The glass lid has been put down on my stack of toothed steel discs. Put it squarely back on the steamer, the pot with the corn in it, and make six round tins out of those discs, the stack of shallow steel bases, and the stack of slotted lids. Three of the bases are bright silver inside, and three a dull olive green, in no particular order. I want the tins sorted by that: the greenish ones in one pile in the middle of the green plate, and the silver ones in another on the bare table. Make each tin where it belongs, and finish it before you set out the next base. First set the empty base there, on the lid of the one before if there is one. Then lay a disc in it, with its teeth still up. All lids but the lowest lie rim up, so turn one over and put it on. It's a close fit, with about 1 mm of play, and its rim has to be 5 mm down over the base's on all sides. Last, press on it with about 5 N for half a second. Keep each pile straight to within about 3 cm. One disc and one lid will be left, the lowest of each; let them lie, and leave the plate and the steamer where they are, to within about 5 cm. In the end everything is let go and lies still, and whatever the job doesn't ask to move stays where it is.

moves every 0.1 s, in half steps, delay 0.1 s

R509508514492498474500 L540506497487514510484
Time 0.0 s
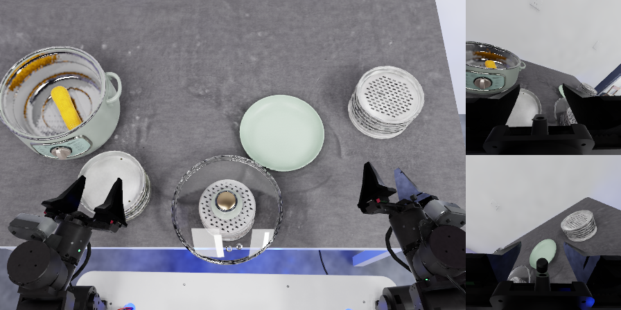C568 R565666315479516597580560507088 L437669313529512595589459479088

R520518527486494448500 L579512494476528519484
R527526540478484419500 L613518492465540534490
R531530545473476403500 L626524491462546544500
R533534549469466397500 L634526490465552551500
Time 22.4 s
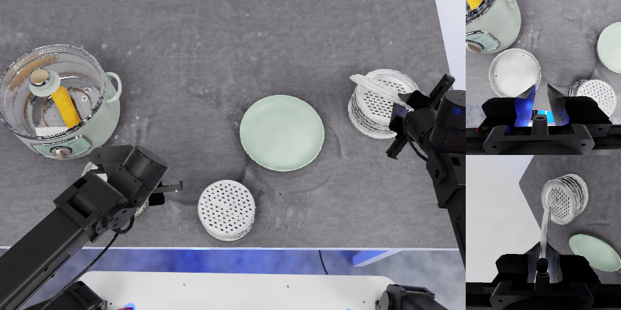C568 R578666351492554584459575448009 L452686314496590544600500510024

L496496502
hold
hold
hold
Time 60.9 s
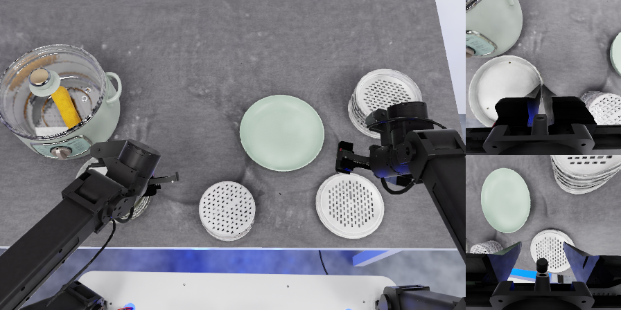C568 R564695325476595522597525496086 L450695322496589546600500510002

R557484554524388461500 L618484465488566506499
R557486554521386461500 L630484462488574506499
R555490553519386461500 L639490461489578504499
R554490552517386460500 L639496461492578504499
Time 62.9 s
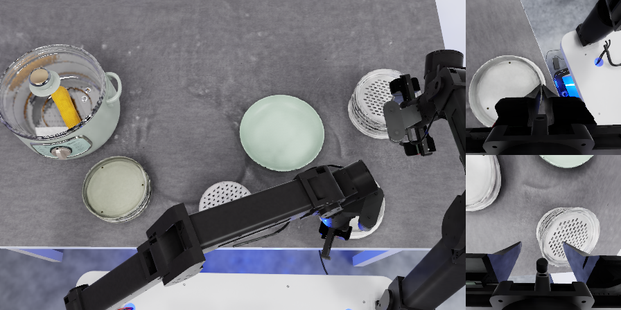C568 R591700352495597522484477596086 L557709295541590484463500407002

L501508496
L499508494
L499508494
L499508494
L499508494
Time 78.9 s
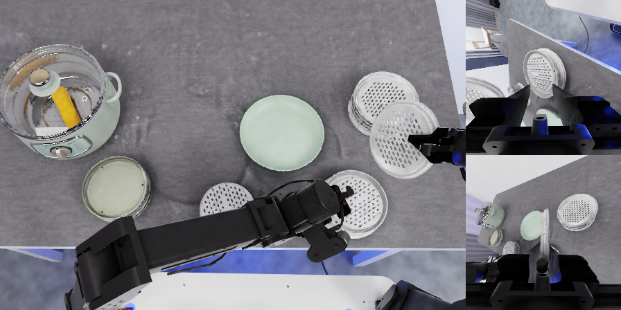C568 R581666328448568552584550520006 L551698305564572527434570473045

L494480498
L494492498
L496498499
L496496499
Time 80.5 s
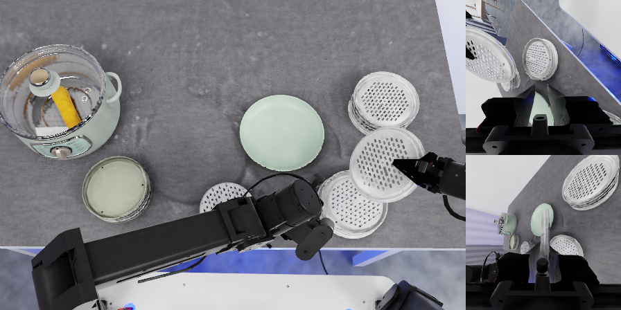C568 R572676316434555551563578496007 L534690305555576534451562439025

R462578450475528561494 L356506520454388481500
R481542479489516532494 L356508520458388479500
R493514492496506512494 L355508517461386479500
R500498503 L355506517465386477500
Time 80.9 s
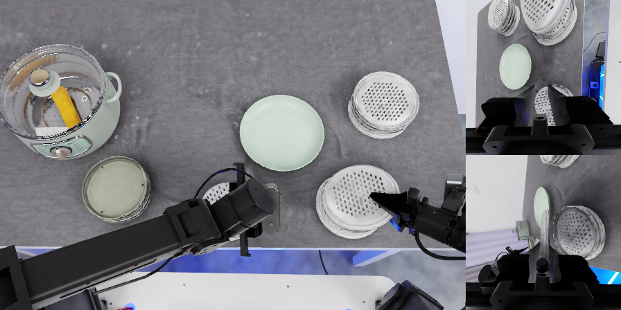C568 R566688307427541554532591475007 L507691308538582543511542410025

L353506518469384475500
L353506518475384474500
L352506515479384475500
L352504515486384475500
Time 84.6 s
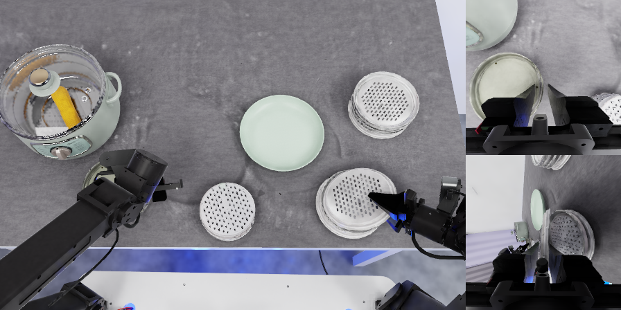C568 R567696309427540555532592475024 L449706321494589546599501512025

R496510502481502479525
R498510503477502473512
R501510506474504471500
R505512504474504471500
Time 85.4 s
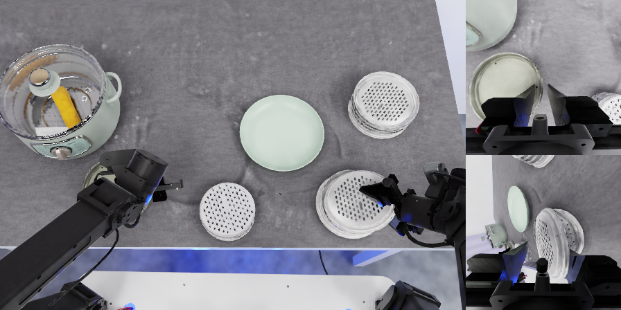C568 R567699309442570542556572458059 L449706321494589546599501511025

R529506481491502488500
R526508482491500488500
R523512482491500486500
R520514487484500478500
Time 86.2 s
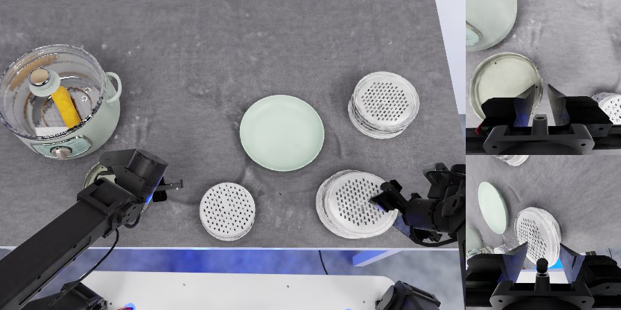C568 R574703303461588528570548448059 L449706321494589546599501511025

R521516475484504478500
R513510482491504488500
R507506490495502494500
R505502496
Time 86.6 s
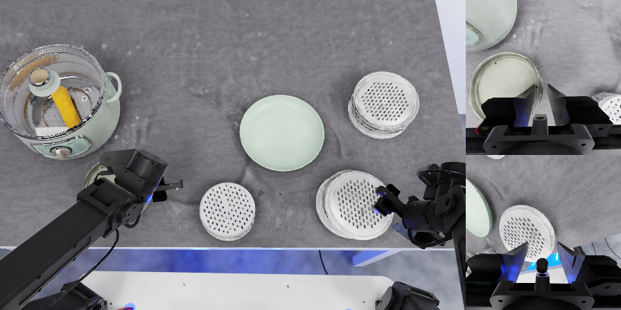C568 R576706300471593521575536444059 L449706321494589546599501511025

R504502498
hold
hold
hold
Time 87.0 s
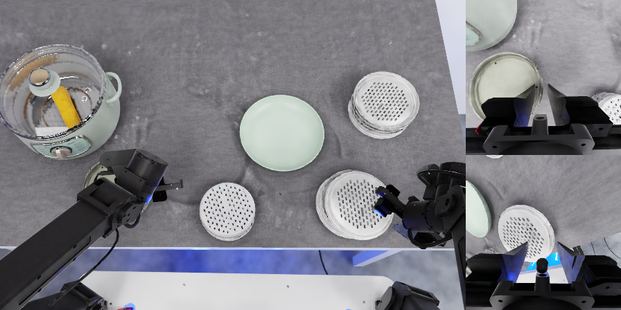C568 R577706300472594520575535444059 L449706321494589546599501511025

hold
hold
hold
R490502507
R479502515
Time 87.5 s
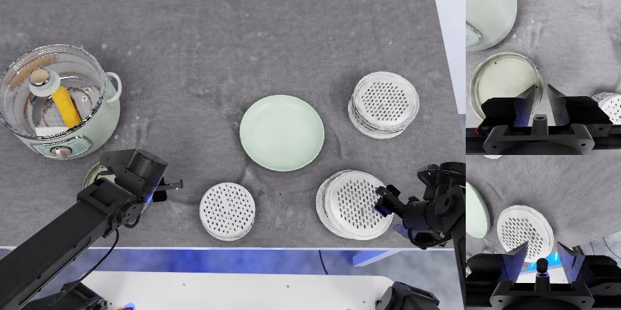C568 R577706300472594520575534444059 L449706321494589546599501511025

R477502521
R478500523
R482498521
R487498518
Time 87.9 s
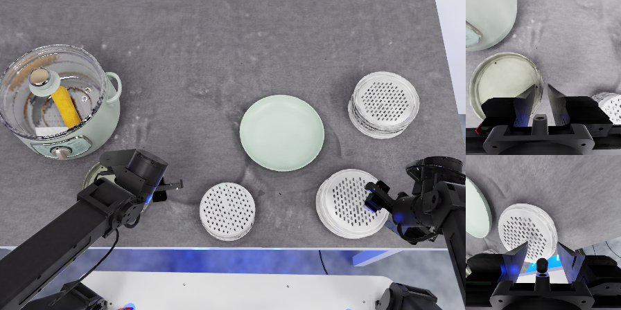C568 R572707302472594519576534444059 L449706321494589546599501511025

R505492504
R522486491
R521468488
R509454492
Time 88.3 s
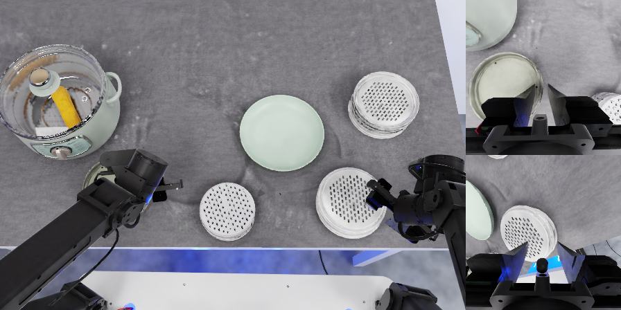C568 R574705302473594520574533442059 L449706321494589546599501511025

R470458520
R436472542
R416500563
R414522573500506500500
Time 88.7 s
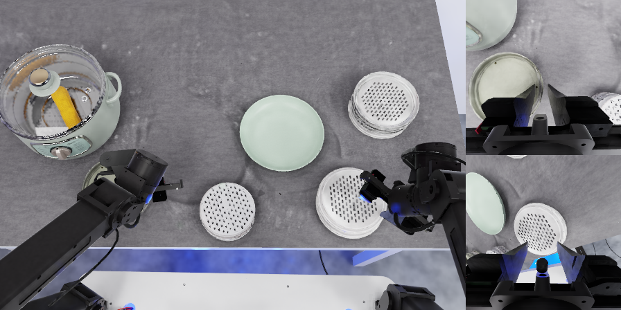C568 R566699307472594518577534445059 L449706321494589546599501511025

R448520551503508500500
R483506527504508501500
R503498510
R502498504
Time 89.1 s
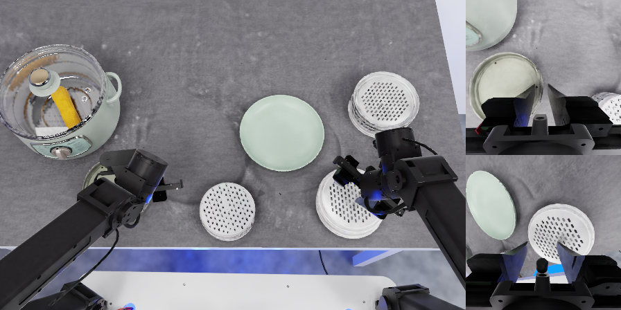C568 R557702314472594519575534443059 L449706321494589546599501511025

R502498504
R502498504
R502500504
R502500504
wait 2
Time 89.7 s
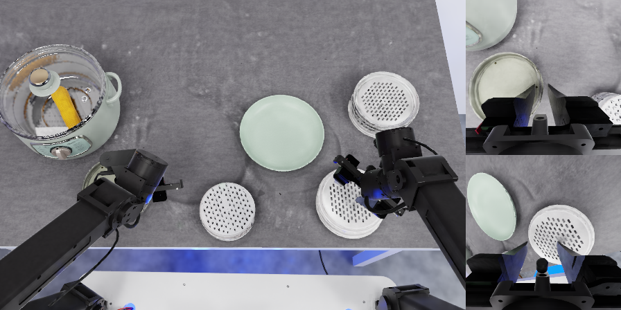C568 R558702314472594520575534443059 L449706321494589546599501511025

hold
R495500504500500500528
R490504507500500500528
R491508506500498500517
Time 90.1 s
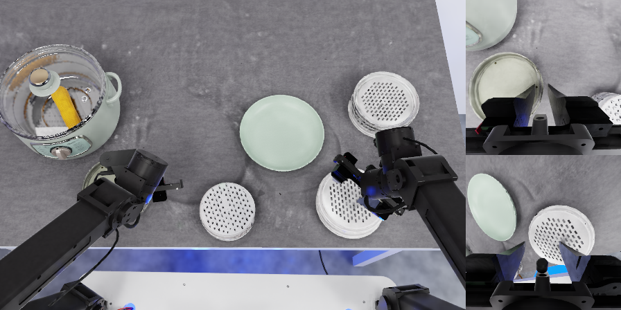C568 R557702315472594520575534443077 L449706321494589546599501511025

R495506504
hold
hold
R498504499
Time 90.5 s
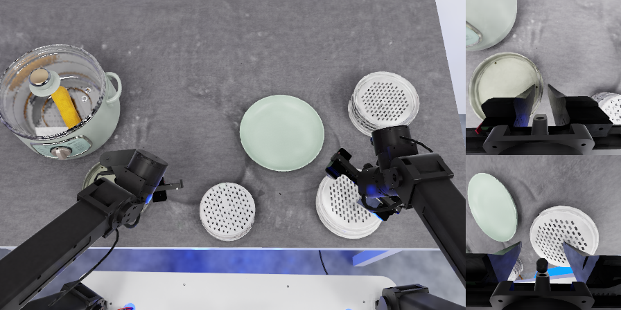C568 R557702316472594520575534443086 L449706321494589546599501511025

R498508499
R498508499
R500508497
R500508497
R500508497
R500508497
R498508496
R500506497
R500506497
R500506497
R500506497
R498506496
R500506497
R500506497
R500500500
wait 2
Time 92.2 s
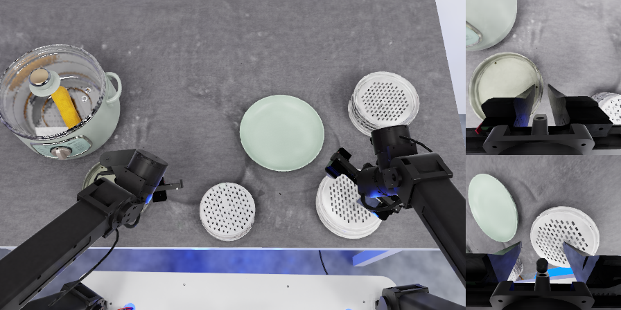C568 R556702316472594520575535443086 L449706321494589546599501511025

hold
hold
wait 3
R500492497 L500500500500500500476
R500480497 L500500500500500500476
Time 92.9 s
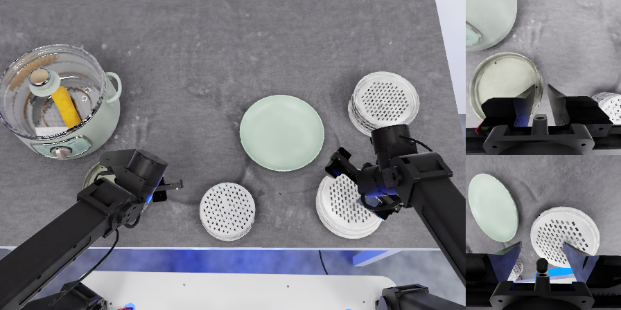C568 R556702316472594520575534443086 L449706321494589546599501511019

R500458500 L500500500500500500488
R499442502
R520460517513466490500 L500490500
R538486533521432478500 L500480500
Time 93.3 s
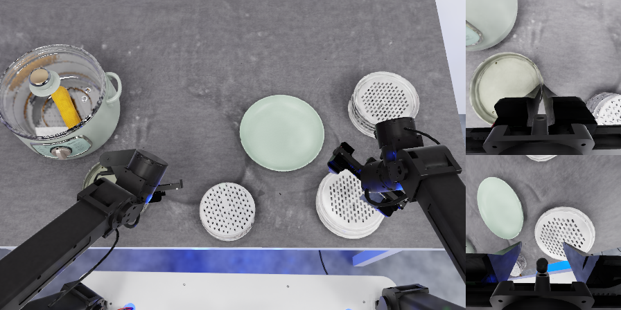C568 R557695316472594520577534445086 L449706321494589546599501511003

R554500548528402469500 L500458503
R560500557532388467500 L500442507
R563500559532380464500 L542446514500520503498
R560502560530378463500 L581458518495542504498
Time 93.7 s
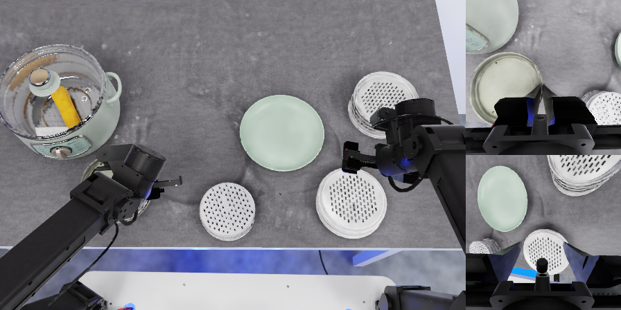C568 R567695325477595520597523500086 L451699321496589545600500509003

R559500558527376463500 L620472526493562502498
R559500558526376465500 L633478529493570502498
R559500558523376465500 L642490530496576502498
R558502556522376464500 L643496529499578502498
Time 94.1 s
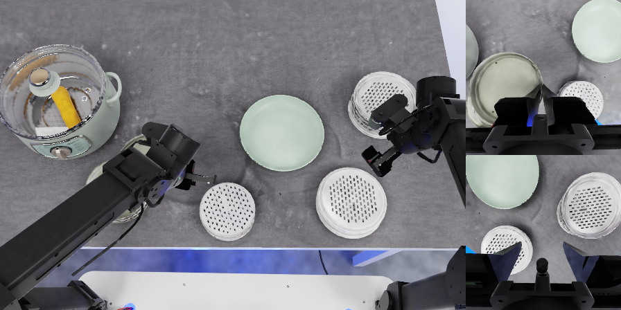C568 R579696336483596521572498569086 L473695326511592538596500472003

R558502556519376464500 L643506531502578501498
R558502556515376464500 L647508534504578498498
R555506553512380467500 L645516533506578495498
R549512548508386469500 L643522531506576492498
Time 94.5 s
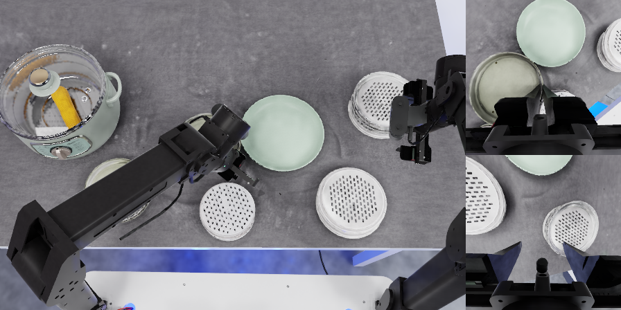C568 R592696348489597522503479598086 L500697331527593527572499431003

R529532529503426482500 L640534529507574490498
R509548512500462493500 L637544527509574492498
R496536502500488500500 L600546519508556493498
R496514502 L563546512506538495498
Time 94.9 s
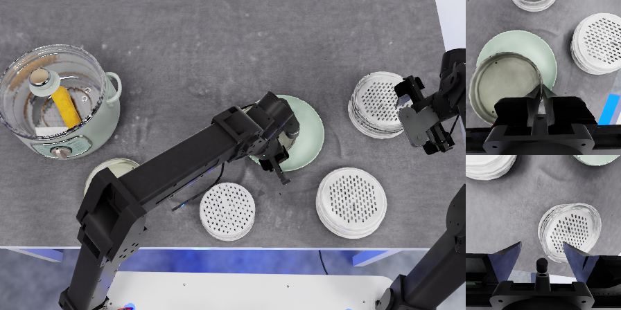C568 R597702353492598520461478590086 L525705337540590514536499407003

R496502502 L528524509505518496498
R496500499 L516506509504508495498
R494502498 L510494507504504495498
R494502498 L508494506
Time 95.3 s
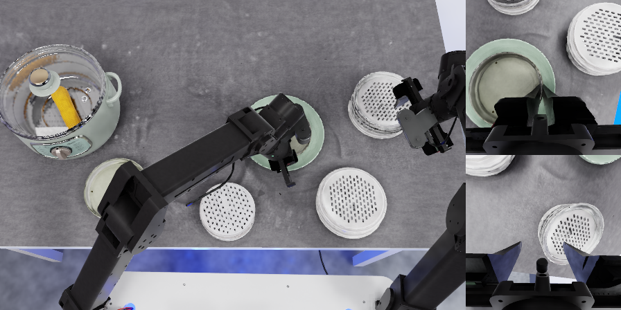C568 R597703354492598521460478589086 L530710337542590510525499403003

R496500499 L505496506
R496500499 L505498506
R496500499 L505498504
L502498504
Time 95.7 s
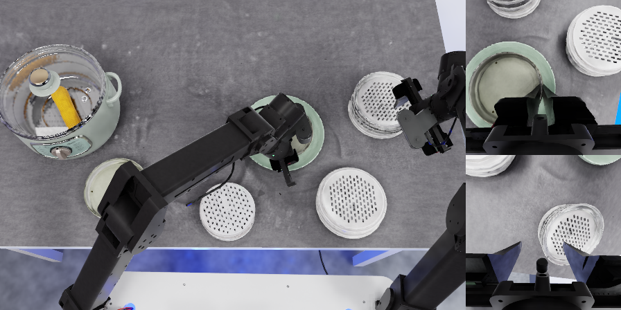C568 R597703354491597521460478589086 L531710337543589511524500403003

hold
hold
hold
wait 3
R497498500498498499460 L501516506
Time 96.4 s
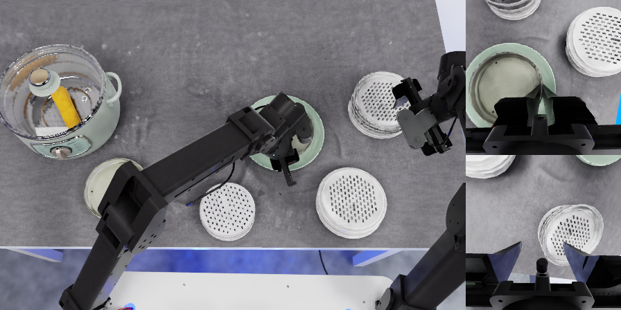C568 R597703354491597520461478589086 L531709338544589511524500403003

R496498499497498500460 L499532512
R497498500497500500460 L497528508
R500502500498500499460 L497514500
R500502500500500500463
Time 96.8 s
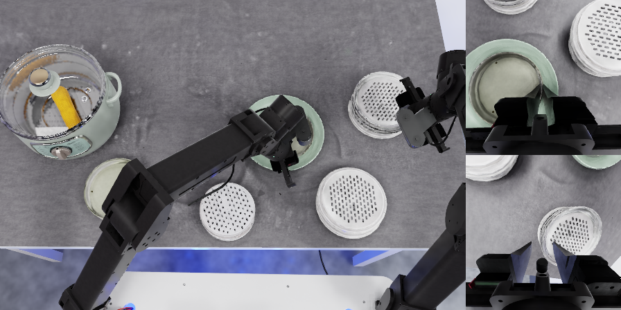C568 R596703353490598519460478589035 L531713338544589510523500403003

R502502501500500500478
R503492502500500500494
R503484502
R510484483
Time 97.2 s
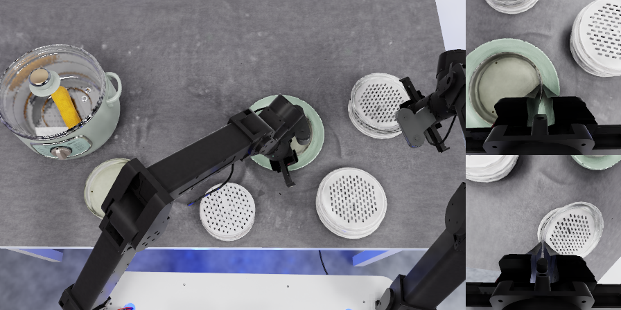C568 R596702354490598519460479589003 L531714339544589511524500403003

R519488461
R524492451
R523498452
R513508472
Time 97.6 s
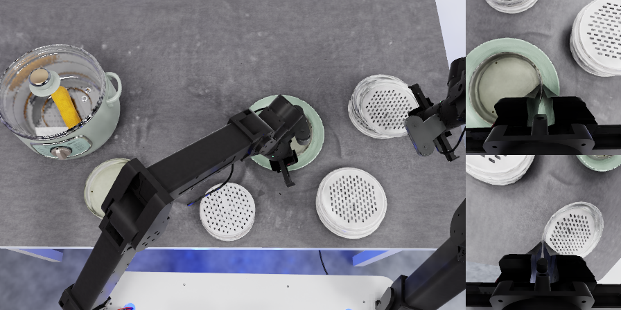C568 R599701346490598518462480590003 L531714339544589510524500403003

R506512492
R500508503
R502500504
hold
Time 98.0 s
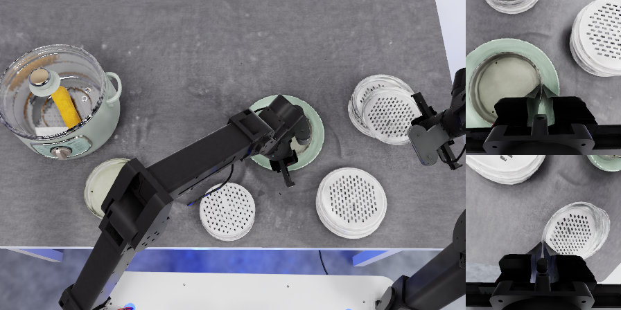C568 R600703344490598518461479590003 L531714339544589511524500403003

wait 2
L500504500
L500508500
L502510501
L502512501
L500516500
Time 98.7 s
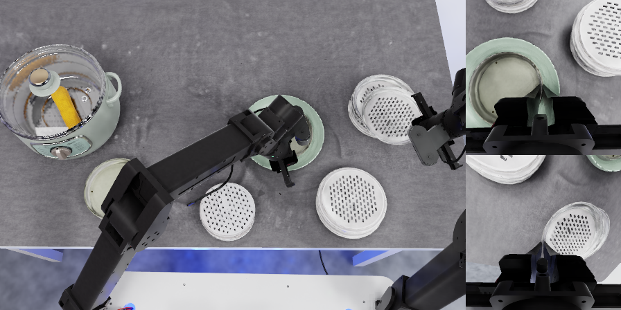C568 R600703344490598519461479589003 L531714339544589511524500403003

L500518500
L498520499
L496522499
L500500500500500500498
